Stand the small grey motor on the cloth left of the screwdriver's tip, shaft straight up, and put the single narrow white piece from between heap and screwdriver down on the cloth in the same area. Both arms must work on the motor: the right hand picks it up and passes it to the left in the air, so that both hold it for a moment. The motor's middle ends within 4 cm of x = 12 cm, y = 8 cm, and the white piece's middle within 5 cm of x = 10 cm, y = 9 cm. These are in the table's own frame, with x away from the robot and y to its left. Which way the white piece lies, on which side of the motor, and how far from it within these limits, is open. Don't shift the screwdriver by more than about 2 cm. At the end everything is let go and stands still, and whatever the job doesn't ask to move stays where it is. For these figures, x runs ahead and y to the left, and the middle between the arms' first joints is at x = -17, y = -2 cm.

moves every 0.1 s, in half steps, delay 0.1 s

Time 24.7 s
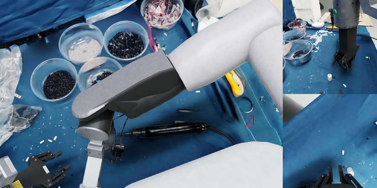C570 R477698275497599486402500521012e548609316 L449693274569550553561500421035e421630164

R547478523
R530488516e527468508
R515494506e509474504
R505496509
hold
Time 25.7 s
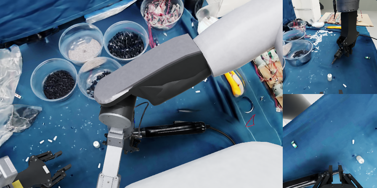C570 R486693279497599487402500521012e557602319 L449693274569550553561500421035e421630164

hold
hold
hold
hold
hold
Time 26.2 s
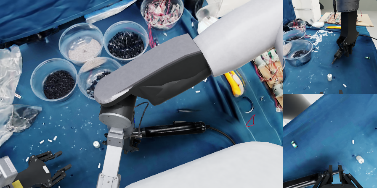C570 R486693279497599487402500521012e557602319 L449693274569550553561500421035e421630164

hold
hold
hold
hold
hold
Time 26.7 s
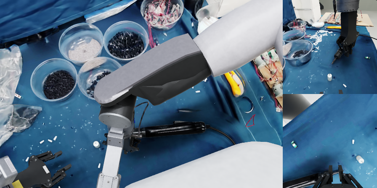C570 R486693279497599487402500521012e557602319 L449693274569550553561500421035e421630164

done
